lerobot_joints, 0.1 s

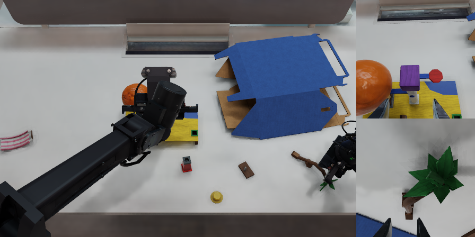R joints -16 104 76 -50 -15 115, 372 -368 67, 22 19 -96, -76 65 -5, 26. L joints -37 109 91 -20 -30 -21, 479 59 197, 82 0 -57, -1 -100 -1, 43. Camera -3 10 867, 53 1 -85, 1 -100 -1
{"right_j1.pos": -16.4, "right_j2.pos": 104.3, "right_j3.pos": 75.7, "right_j4.pos": -50.5, "right_j5.pos": -14.6, "right_j6.pos": 114.5, "right_grip.pos": 29, "left_j1.pos": -37.0, "left_j2.pos": 108.5, "left_j3.pos": 90.6, "left_j4.pos": -20.4, "left_j5.pos": -30.0, "left_j6.pos": -20.7, "left_grip.pos": 48}

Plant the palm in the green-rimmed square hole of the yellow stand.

{"right_j1.pos": -16.7, "right_j2.pos": 105.4, "right_j3.pos": 76.6, "right_j4.pos": -51.5, "right_j5.pos": -15.7, "right_j6.pos": 115.0, "right_grip.pos": 29, "left_j1.pos": -36.8, "left_j2.pos": 109.1, "left_j3.pos": 91.8, "left_j4.pos": -20.9, "left_j5.pos": -29.6, "left_j6.pos": -20.7, "left_grip.pos": 48}
